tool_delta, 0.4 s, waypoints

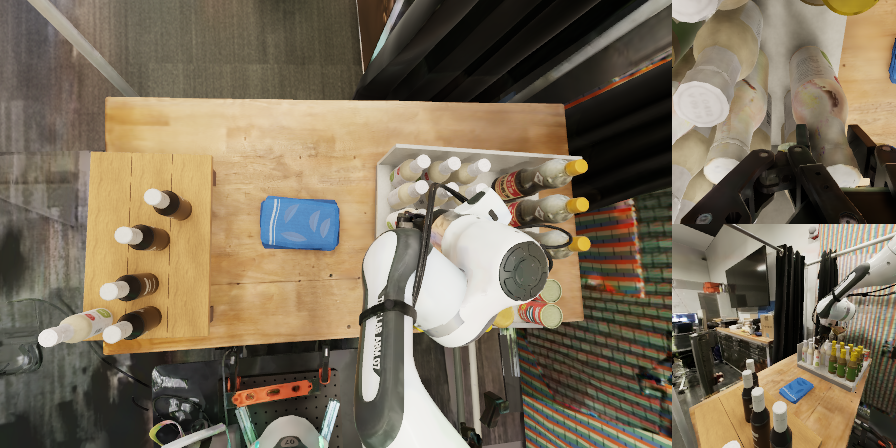R 261 719 79, -2 96 27, -100 -2 2, 29. Camera 912, 13 99 9, 99 -14 0

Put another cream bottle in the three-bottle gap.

R497494503502501500471
